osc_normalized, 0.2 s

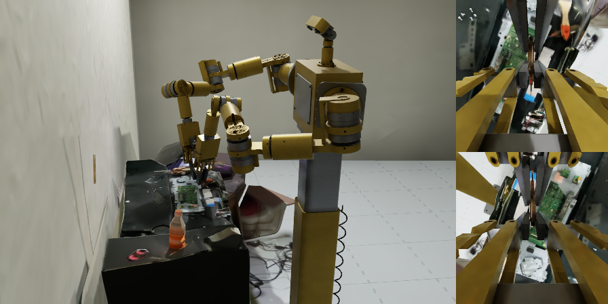R 452 -71 86, -14 31 -94, 91 40 0, 10. L 435 -33 79, 14 -31 -94, -91 -40 0, 9. Camera 509 1776 864, -10 -93 -34, -99 10 0

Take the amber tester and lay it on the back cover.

[0.000, 0.000, 0.000, 0.000, 0.000, 0.000, -0.05, 0.000, 0.000, 0.000, 0.000, 0.000, 0.000, 1.00]
